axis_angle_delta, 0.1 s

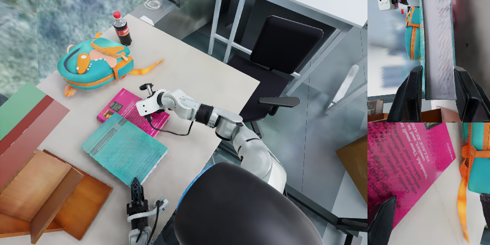R 453 -158 67, 80 18 -58, 60 -28 75, 80. L 248 66 57, 80 -58 -14, -12 7 -99, 27. Camera 86 30 672, 29 -32 -90, -74 -67 0

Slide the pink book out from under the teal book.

right position: -1.0 -0.6 -1.5; rotation: 0.00 0.99 -0.15 3.0; gripper: 8.1
left position: -1.5 0.6 1.5; rotation: -0.46 -0.87 0.20 4.8; gripper: 0.0
